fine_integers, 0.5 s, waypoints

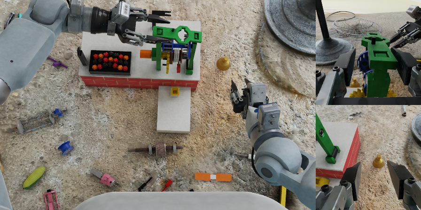R 426 -221 245, 81 10 -58, 13 -99 0, 38. L 531 -11 357, -9 -98 -15, -100 8 5, 50. Camera 104 12 1201, 26 0 -97, -1 -100 0
42642,-22092,24512,-27383,-1795,-14090,3758,53051,-1059,35660,12795,-13262,10339,5043

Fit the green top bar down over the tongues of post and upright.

42638,-22075,24514,-27374,-1818,-14069,3808,52906,1132,38801,16785,-17688,7210,4994
